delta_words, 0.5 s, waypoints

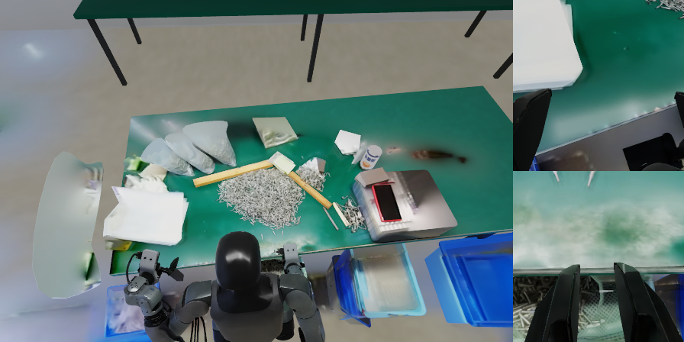R 108 1132 310, -7 72 69, 99 0 10, 21. L -338 984 264, 24 58 78, 97 -5 -26, 82. Camera 1167, -1 85 53, 100 2 0

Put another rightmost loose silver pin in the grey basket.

R left 6 up 1 away 77 tipnear 7 cw 14 open 1 L right 0
